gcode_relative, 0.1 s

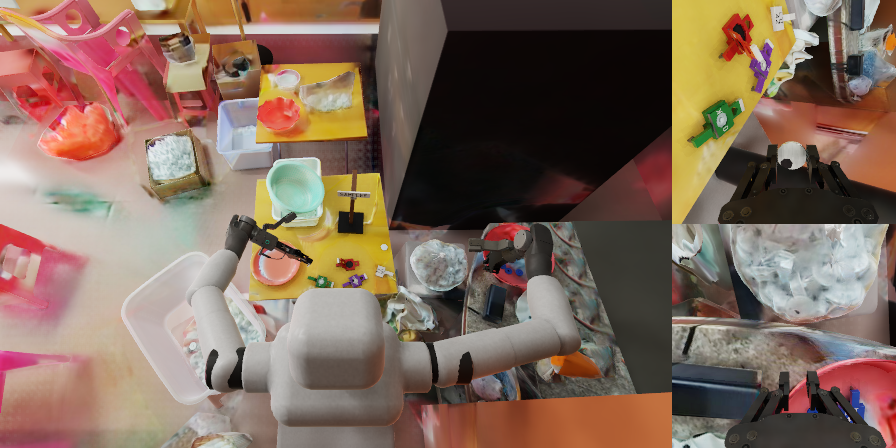R 373 -551 176, 9 14 -99, 98 -20 6, 16. L 410 98 158, -29 -82 -49, -30 -40 86, 27. Camera -83 4 1414, 46 -1 -89, -2 -100 0

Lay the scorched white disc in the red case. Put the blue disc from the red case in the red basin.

T1 G91 G1 X-0.2 Y25.7 Z5.2 A5.3 B-0.1 C0.2 S16.5
T2 G91 G1 X-4.8 Y-8.2 Z7.4 A-3.3 B3.9 C2.6 S21.4
